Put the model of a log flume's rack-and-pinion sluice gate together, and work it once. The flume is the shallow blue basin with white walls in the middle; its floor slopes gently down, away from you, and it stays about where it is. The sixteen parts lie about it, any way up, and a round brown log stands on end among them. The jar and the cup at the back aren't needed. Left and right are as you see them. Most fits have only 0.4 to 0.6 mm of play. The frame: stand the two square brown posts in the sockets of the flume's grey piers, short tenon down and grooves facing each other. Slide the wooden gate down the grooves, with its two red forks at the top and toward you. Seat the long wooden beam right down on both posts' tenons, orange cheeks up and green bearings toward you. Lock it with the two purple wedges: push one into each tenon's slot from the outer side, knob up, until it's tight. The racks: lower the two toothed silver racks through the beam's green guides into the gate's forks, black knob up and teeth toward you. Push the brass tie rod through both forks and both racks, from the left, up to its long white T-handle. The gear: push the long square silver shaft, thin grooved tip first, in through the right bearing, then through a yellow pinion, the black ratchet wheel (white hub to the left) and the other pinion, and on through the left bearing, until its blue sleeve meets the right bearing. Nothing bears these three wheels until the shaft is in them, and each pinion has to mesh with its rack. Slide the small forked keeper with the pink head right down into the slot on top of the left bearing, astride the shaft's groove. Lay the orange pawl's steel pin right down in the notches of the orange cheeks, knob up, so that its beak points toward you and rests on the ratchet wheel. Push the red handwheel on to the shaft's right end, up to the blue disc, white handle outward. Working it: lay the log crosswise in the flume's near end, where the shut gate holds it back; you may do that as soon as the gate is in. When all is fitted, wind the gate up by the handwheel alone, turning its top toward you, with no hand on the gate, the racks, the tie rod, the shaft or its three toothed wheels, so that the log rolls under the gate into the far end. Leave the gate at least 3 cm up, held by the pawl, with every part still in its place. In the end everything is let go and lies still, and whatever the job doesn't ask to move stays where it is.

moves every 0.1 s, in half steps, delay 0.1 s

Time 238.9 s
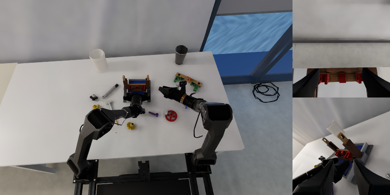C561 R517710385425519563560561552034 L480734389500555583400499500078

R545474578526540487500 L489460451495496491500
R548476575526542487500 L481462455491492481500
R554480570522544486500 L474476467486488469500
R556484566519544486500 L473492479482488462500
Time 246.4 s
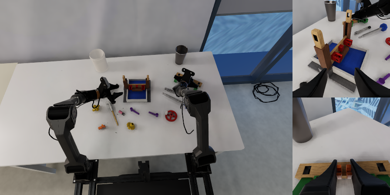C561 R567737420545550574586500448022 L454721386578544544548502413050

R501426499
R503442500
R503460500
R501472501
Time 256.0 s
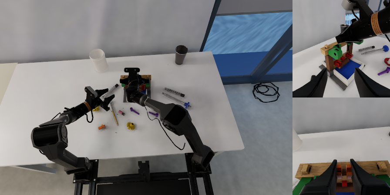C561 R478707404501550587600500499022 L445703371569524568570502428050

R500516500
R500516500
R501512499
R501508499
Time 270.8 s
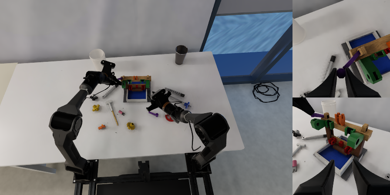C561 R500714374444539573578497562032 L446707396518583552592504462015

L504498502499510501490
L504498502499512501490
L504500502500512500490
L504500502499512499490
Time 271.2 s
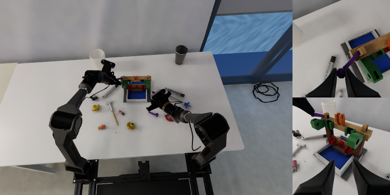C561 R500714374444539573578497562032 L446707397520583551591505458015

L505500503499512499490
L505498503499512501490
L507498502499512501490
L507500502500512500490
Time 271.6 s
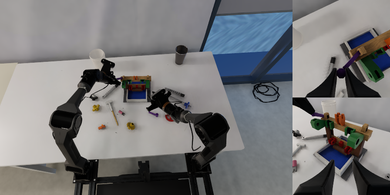C561 R500714374444539573578497562032 L446707398523584550588505452015

L508500503499512499490
L508500503499512499490
L508500503499512499490
L508500500499510499490
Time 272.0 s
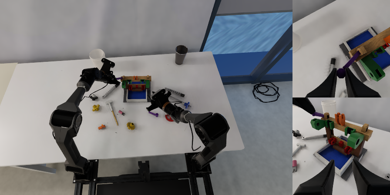C561 R500714374444539573578497562032 L446707398525584549585505448015

L508500500499508499490
L508500500499508499490
L510500502499508499490
L510500502499508499490
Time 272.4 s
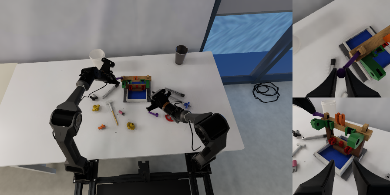C561 R500714374444539573578497562032 L446706399527584548583505445015

L511500501499506499490
L508500500499506499490
L508500500499506499490
L510500502499508499490
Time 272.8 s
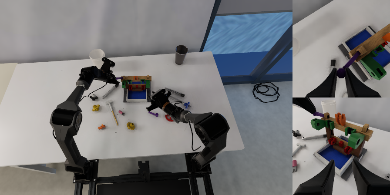C561 R500714374444539573578497562032 L446706399528584547581505442015

L510500502499508499490
L508500500499506499490
L508500500499506499490
L510500502499506499490
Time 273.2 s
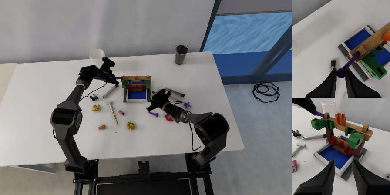C561 R500714374444539573578497562032 L446706399529584546580505440015

L510500502499506499490
L510500502499506499490
L510500502499506499490
L510500502499506499490
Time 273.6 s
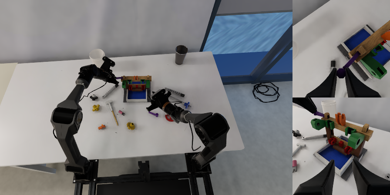C561 R500714374444539573578497562032 L446706400530584545578505437015

L510500502500506500490
L510500502501506499490
L510500502501506499490
L510500502500508497490
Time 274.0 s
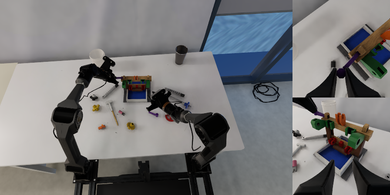C561 R500714374444539573578497562032 L446706400531584544576506436015

L510500502499508499490
L508500503499506499490
L507500502500506500490
L507500502
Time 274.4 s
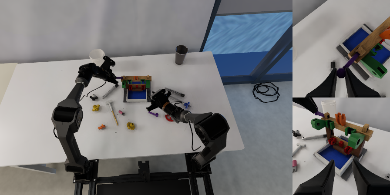C561 R500714374444539573578497562032 L447706401533584543574505433015

L507500502500506500490
L506500500
L506500500
L504500499
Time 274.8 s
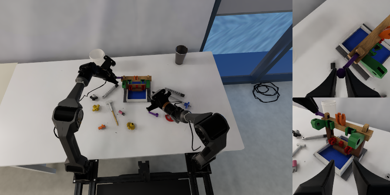C561 R500714374444539573578497562032 L447706401533584542572506431015

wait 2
L506500500
L506500500500504500490
L508498500501506499490
L513498502501508499490
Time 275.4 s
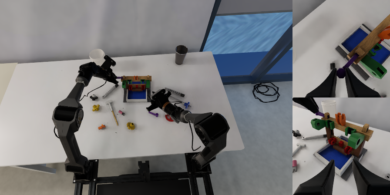C561 R500714374444539573578497562032 L447706401534584542571505430015

L511498501501506499490
L507498499
hold
L492500500
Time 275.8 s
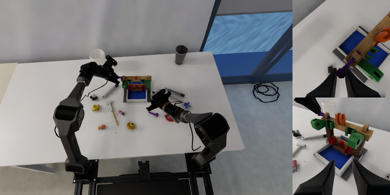C561 R500714374444539573578497562032 L450706401537583541570504428015

L492500500
L492500500
L492500500
L493500498
L493500498
L494500500
L493500498
L494500500
L494500500
L494500500
L494500500
L494500500
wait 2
L504500499
L511498501
L511498501500498500490
L516498500
L521498500
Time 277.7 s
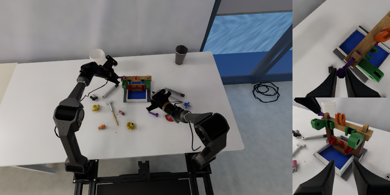C561 R500714374444539573578497562032 L450706401536584541569505428015

L523498499
L521498500
L518498500
L516498500
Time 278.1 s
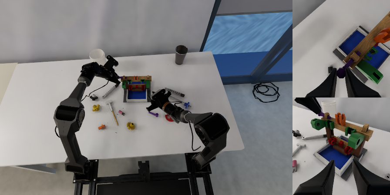C561 R500714374444539573578497562032 L451706401535584542570506429015

L516498500
L516498500
L516498500
L513498499
L511498501
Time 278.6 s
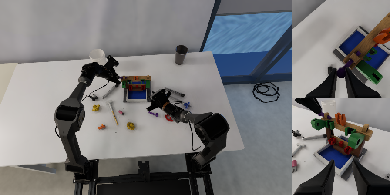C561 R500714374444539573578497562032 L451706401535584542570506429015

L510498502
L508498500
L508498500
L507498502
L506498500
L504498499
L504498499
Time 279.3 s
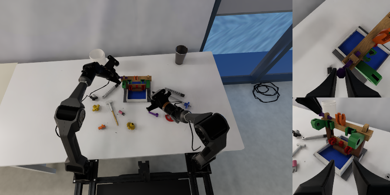C561 R500714374444539573578497562032 L452706401535584541570506429015

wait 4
L496500501500500500514
L489502502501498501510
L483486493501498501507
L465470488
L460454482
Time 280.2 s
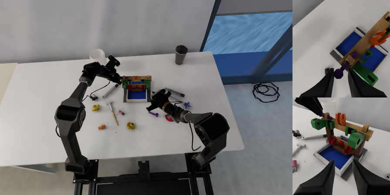C561 R500714374444539573578497562032 L453706401537584541569505428025

L454440479
L459432478497484505500
L463432485494470505500
L463444498494454508513
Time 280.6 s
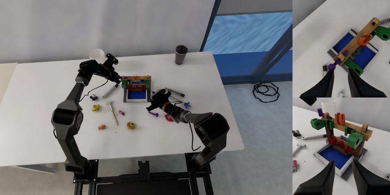C561 R500714374444539573578497562032 L454695395537584539571501430025

L466456504494448508513
L464472511497442508523
L462482515498440507517
L463496519501440507519
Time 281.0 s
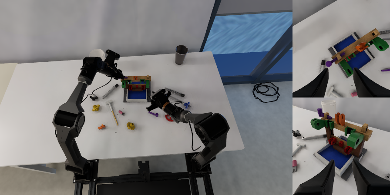C561 R500714374444539573578497562032 L457689394526587543586499450053

L463506522502440506511
L467520526507440505505
L470532529510440505500
L471542534511448503500
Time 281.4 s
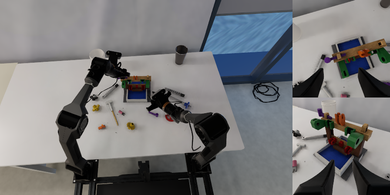C561 R500714374444539573578497562032 L459690393515587546596498473063

L471544537511460503500
L468542539511468503500
L467536538510476505500
L464526535509480508500
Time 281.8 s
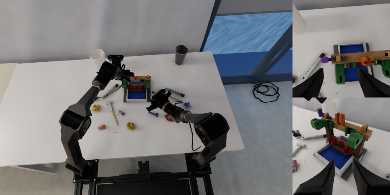C561 R500714374444539573578497562032 L461695395507586551600497492063

L463522533508488509500
L460522533507490507500
L458524534507494507500
L457526536507494507500
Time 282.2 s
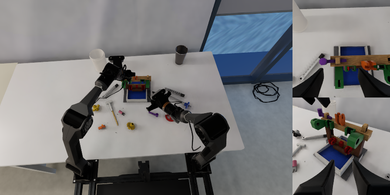C561 R500714374444539573578497562032 L462698396505585552600497496063

L458524534505494509500
L456520531505494509500
L456514529505494509500
L454508527507494507500
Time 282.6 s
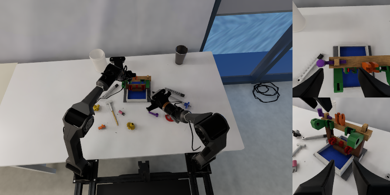C561 R500714374444539573578497562032 L462701397505586552600497496063

L454506527507494507500
L454506527507494507500
L454506527507494507500
L460506522504494507500
